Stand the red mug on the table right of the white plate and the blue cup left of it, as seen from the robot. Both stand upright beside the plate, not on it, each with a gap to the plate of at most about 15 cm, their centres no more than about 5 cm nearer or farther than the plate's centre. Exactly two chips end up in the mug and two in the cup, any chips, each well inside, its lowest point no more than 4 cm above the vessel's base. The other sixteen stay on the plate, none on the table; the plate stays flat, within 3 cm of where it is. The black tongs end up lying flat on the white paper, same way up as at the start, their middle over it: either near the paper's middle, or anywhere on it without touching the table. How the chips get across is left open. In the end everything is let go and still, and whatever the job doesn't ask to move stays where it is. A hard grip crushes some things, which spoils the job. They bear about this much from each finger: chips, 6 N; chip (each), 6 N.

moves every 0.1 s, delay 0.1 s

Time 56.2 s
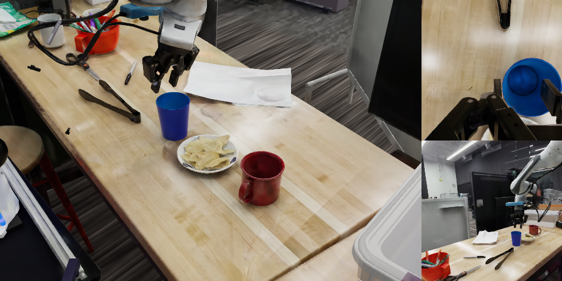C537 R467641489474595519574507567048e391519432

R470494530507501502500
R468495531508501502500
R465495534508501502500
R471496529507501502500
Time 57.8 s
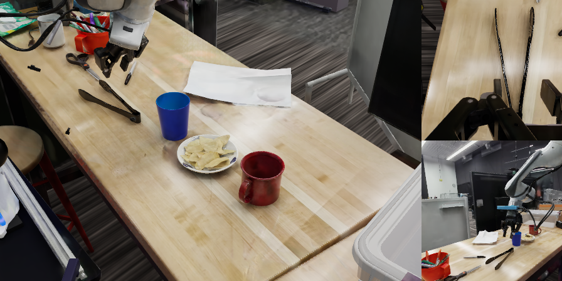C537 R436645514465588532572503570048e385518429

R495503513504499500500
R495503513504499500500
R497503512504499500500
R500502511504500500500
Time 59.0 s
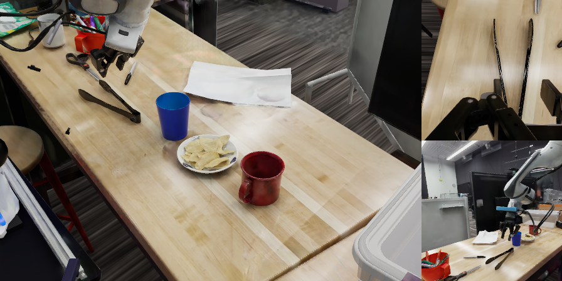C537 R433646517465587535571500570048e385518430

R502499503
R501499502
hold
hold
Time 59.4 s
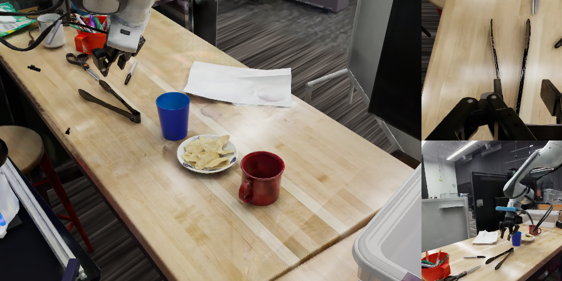C537 R434646518465587536571500570048e386518431

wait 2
R505513494
R510526489
R513531487
R515539485
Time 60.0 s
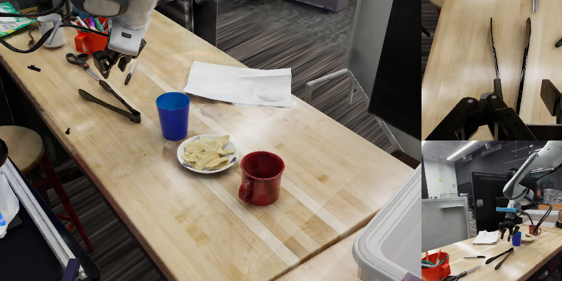C537 R434648518464586536571500570048e387518433

R514540487
R513538489
R511533492
R510527495
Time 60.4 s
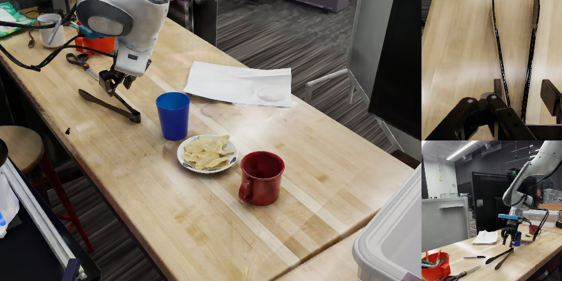C537 R437659514464586536571501570048e393520441

R508522496
R507517497
R506512497
R505510498
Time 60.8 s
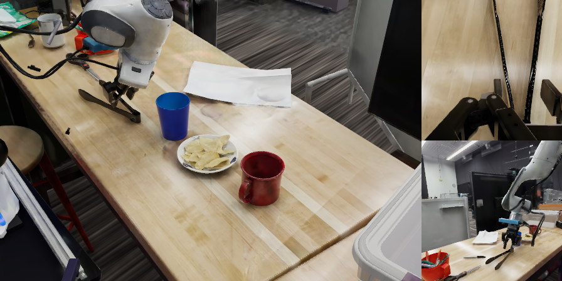C537 R438666514464586535571501570048e396521447

R505509498
R504509498
R504510498
R504510498
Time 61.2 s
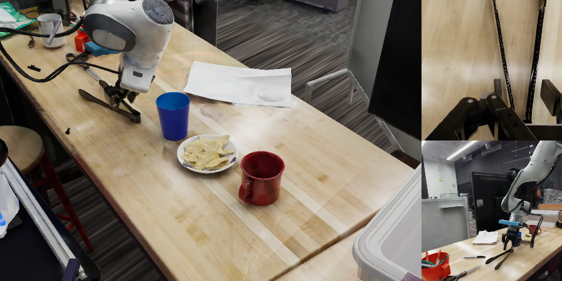C537 R438668514464586536571501570048e398522449

R503507498
R503505498
R503502499
R503501499
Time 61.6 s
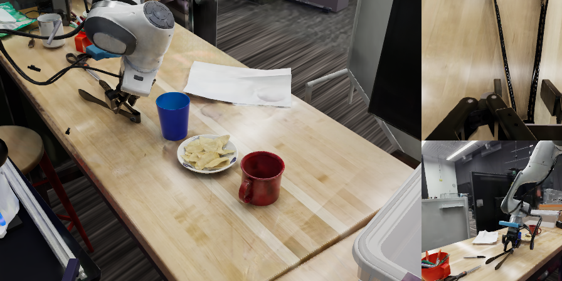C537 R438670513464586535571501570048e399523451

R502501499
R502501499
R501501499
hold
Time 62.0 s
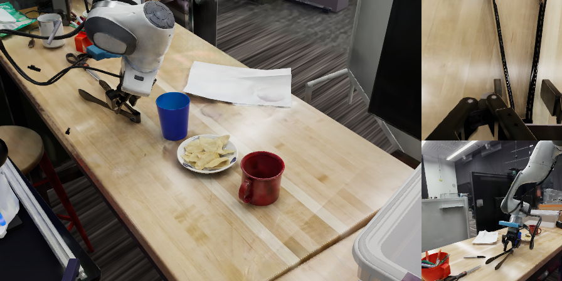C537 R439670514464586536571501570048e399523451

hold
hold
R499500499500500500479
R499500499500500500479
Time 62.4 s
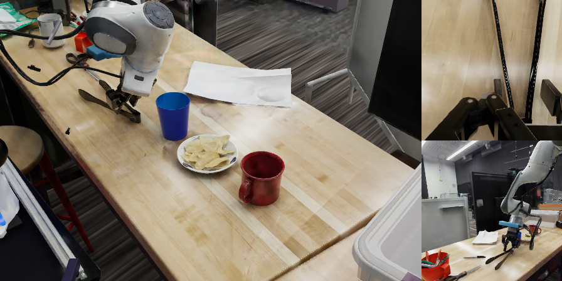C537 R439671514465587535571500570046e399523451

R500500499500500500483
R500500498500500500491
R499500498
R499500498
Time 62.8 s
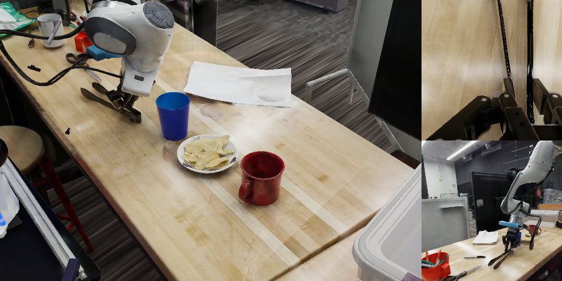C537 R439671514465587535571500570027e399523451

R501479497498500498500
R502458496495500495500
R503438495490501491500
R503423495488502487500
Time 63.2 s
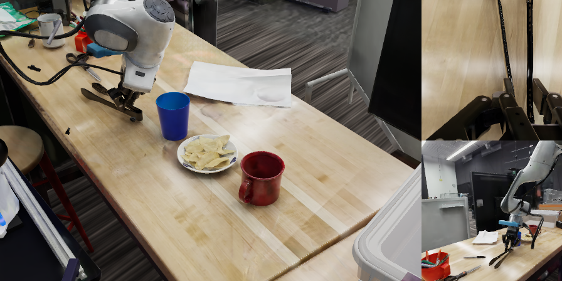C537 R441668513466589532570501572027e397522448

R500416494487503485500
R497416491487503485500
R495419487485503485500
R497422484483504485500
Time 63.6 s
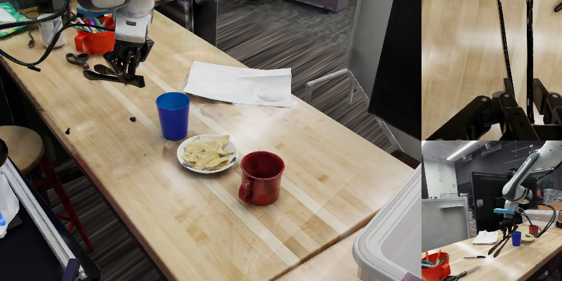C537 R443646514481596520569499572027e385518432

R498444485486504489500
R500465487490504494500
R502484488494504498500
R504494488494504500500
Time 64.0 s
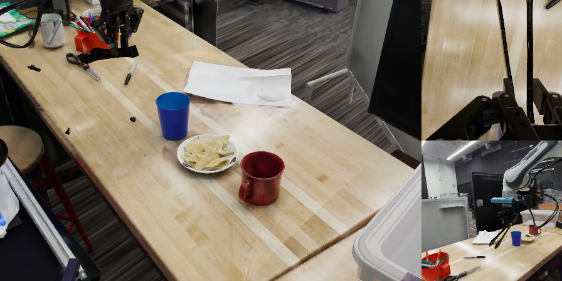C537 R441630513492599512569497572027e375518422

R504497489495504500500
R503497490495503500500
R502496494496502500500
R501495497
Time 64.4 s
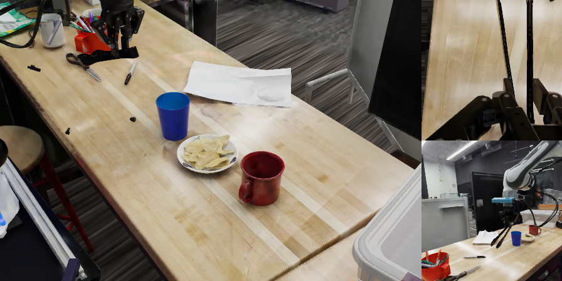C537 R442630511492599509571499571027e374518422

R501496500
R500498500
hold
hold
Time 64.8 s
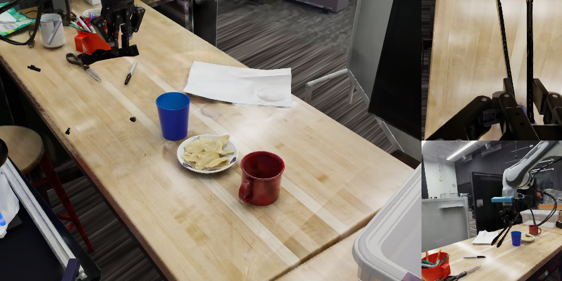C537 R442629511492599507571501570027e374518422

hold
R514494499497498496500
R527487499493497492500
R537482499490496490500
R543479502489495489500
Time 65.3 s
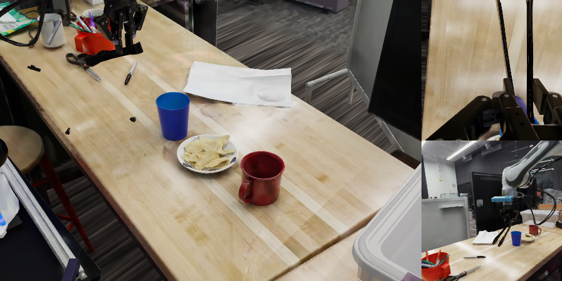C537 R446627509497600503570500572027e374518423

R546480504488495488500
R543483505488495489500
R543485506488495488500
R544485507488494488500
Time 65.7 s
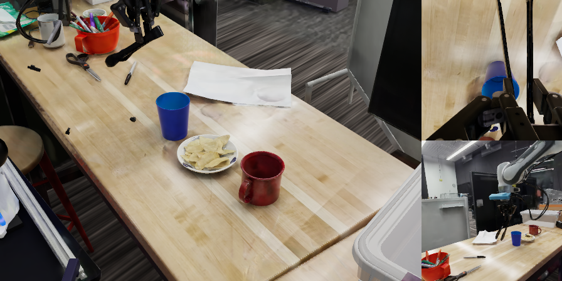C537 R459619508511599492566499575027e376518427

R538487507489495489500
R539487507489494488500
R541486507488494487500
R534490507490494489500
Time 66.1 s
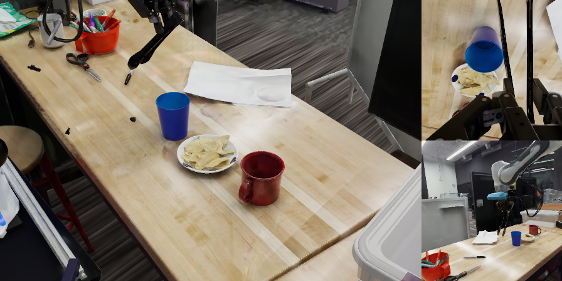C537 R471614508526595481562499578027e379518432

R536490508489494488500
R539489508488493486500
R530493508491494489500
R531497509491494488500
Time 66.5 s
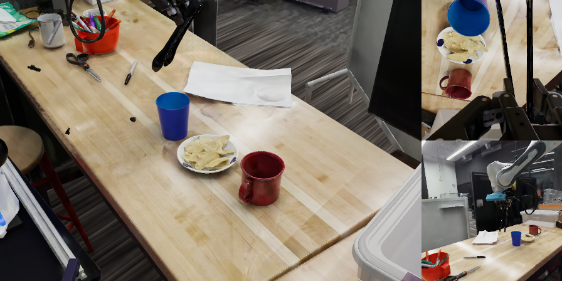C537 R482609508541587472558499582027e383518436

R533500508489493486500
R535508508488492482500
R535517509487491481500
R531530510487491481500
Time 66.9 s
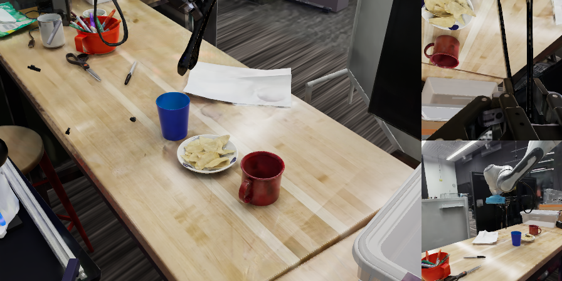C537 R493606508558574465553499585027e386519440

R527540510488490481500
R523550508489490482500
R519555506489490482500
R510545505492492489500
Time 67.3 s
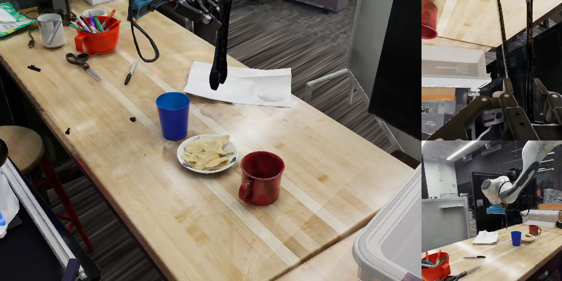C537 R504613509576553462546498589027e393521448

R508545504492492489500
R509544503492492487500
R508544501492492487500
R505546501493493489500
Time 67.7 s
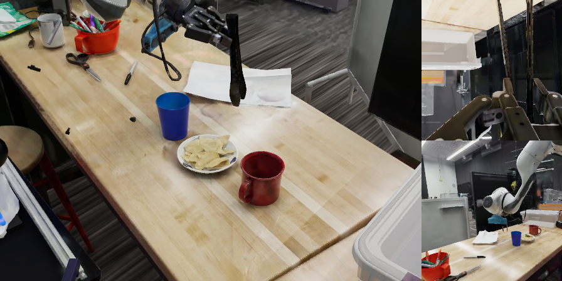C537 R510623508586536463540497591027e400525455

R487542507494495495500
R471536513496496499500
R458530518497497502500
R454525518498497504500
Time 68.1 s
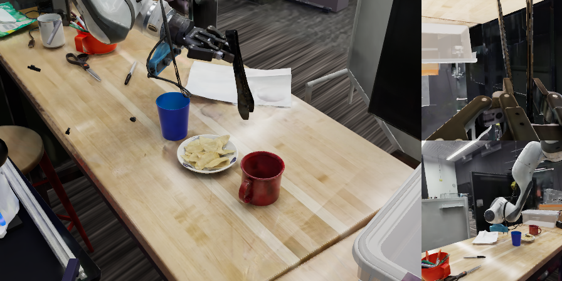C537 R509632509590527465537497593027e406528461

R461522511498498505500
R468521504501499513500
R473521500504500520500
R474520500506499526500
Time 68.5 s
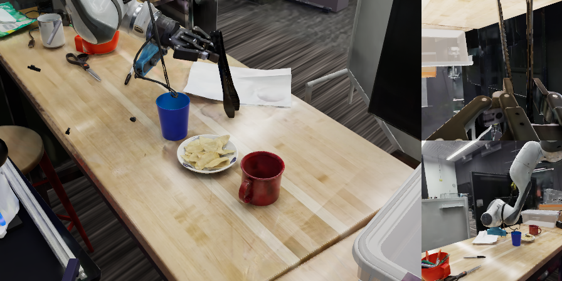C537 R501635514590529466536496593027e404529462

R473519501506498529500
R476518500504497525500
R476517500504496523500
R475518501504496523500
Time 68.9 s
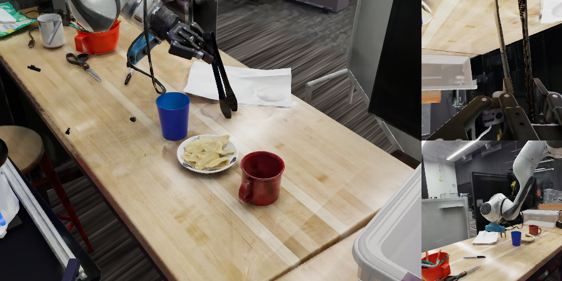C537 R498636515582547467539496592027e401526458

R474519501504495523500
R477517500503495519500
R477516500503495518500
R476515500504495519500
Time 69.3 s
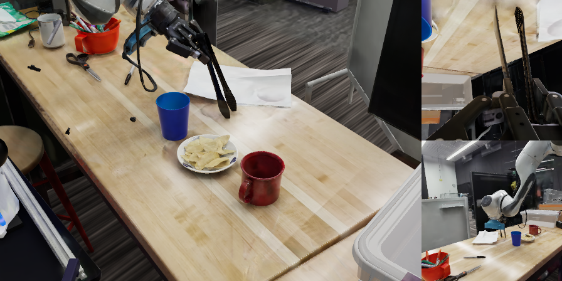C537 R495637516575559470539497592027e400524455

R475515501504495521500
R478513501504495519500
R482511500502495514500
R484510500502495510500
